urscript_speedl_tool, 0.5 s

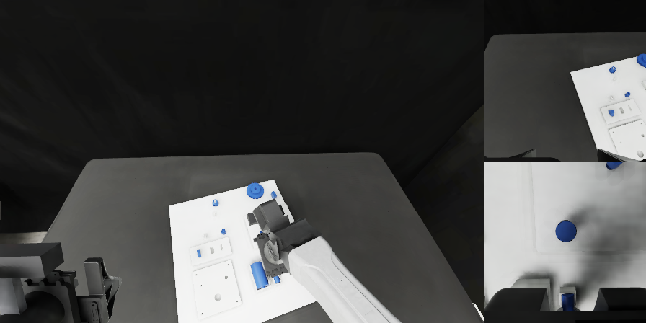R 93 614 116, -5 99 16, 96 0 28, 11. L -254 414 56, -2 65 76, 100 0 3, 74. Camera 642, 1 77 63, 100 -1 0

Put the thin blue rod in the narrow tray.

speedl(in_tool([0.007, 0.000, -0.010, 0.00, 0.02, 0.00]), a=5) # right
rq_move(159) # right
speedl(in_tool([0.000, 0.000, 0.000, 0.00, 0.00, 0.00]), a=5) # left
rq_move(1) # left
